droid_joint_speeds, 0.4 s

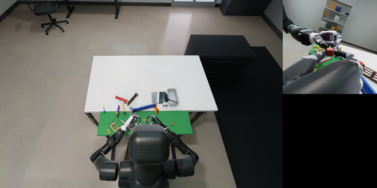R joints -17 -28 36 -18 11 5 -8, 381 -33 158, 8 100 -1, 94 -7 32, 13, tips 3 95 165, 2 129 184, -10 96 122, -27 101 119, -48 106 117. L joints -20 29 -40 -8 -14 -11 11, 388 18 153, -2 -100 0, 89 -2 45, 13, tips -4 106 162, -3 142 170, 7 110 114, 24 113 115, 42 111 114. Camera -88 40 1249, 56 -3 -83, -4 -100 1

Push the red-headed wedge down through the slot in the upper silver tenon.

[0.00, 0.00, 0.00, 0.00, 0.00, 0.00, 0.00, 1.00, 0.000, 0.000, 0.000, 0.000, 0.000, 0.000, 0.000, 0.000, 0.000, 0.000, 0.000, 0.000, 0.000, 0.000, 0.000, 0.02, 0.04, 0.02, -0.01, -0.03, -0.02, -0.01, 0.79, 0.000, 0.000, 0.000, 0.000, 0.000, 0.000, 0.000, 0.000, 0.000, 0.000, 0.000, 0.000, 0.000, 0.000, 0.000]
